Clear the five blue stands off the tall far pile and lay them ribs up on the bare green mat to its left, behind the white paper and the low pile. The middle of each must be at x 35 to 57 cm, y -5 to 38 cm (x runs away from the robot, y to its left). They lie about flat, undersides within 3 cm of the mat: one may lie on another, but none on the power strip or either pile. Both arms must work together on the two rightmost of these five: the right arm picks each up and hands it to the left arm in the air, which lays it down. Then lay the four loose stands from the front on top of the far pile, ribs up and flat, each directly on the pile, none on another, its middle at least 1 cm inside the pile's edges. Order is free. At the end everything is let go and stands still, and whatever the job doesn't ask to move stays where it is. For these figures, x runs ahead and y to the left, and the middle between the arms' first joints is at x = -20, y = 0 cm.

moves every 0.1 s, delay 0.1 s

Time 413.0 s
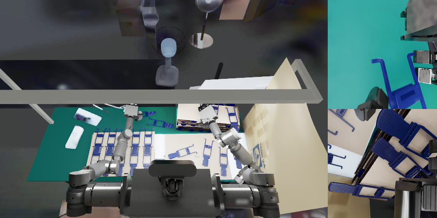C557 R569784416537593508480516403103e618778326 L429829449501599489453510588055e414774330

L493513503
L495509501
L499504501500500501514
L499501501500500501509
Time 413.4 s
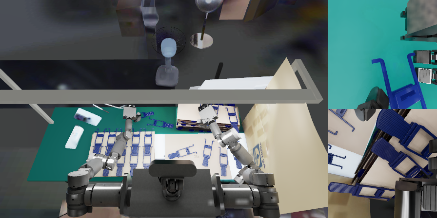C557 R569784416537593508480516403103e618778326 L426835450501599490451510587055e410770334

L499498501500500500524
Re505496503 L500497501500500500515
Re505496504 L500490501500500500515
L499483502500500500510
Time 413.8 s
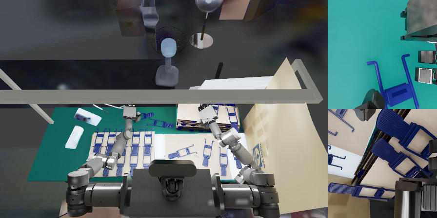C557 R569784416536593508480516403103e618777326 L426833451500600490451509587069e411770334

L501476501500500499505
L501470500
L502478499
L502486499
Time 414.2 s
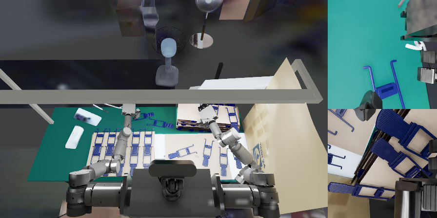C557 R569784416536593508480516403103e619777326 L426822452499600491451508587075e416774330

L501493499
hold
hold
hold
